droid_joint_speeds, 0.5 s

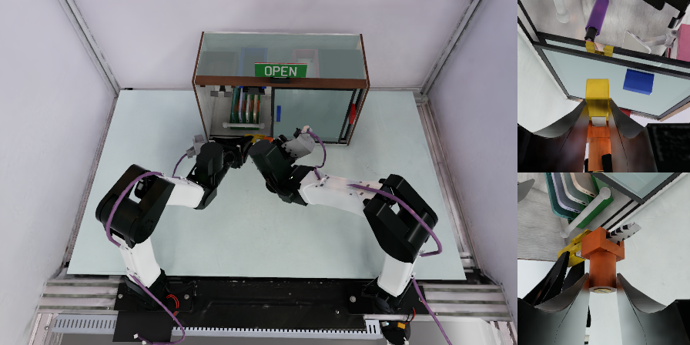R joints 50 103 66 2 44 74, 382 8 147, 91 0 -41, -30 -67 -67, 23. L joints -28 105 42 50 -7 -96, 427 62 132, 91 -34 -23, 24 -1 97, 18. Camera -169 6 955, 51 2 -86, 2 -100 -2

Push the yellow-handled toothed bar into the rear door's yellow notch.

[0.00, 0.00, 0.00, 0.00, 0.00, 0.00, 1.00, 0.01, 0.00, 0.00, 0.00, 0.01, -0.01, 0.66]
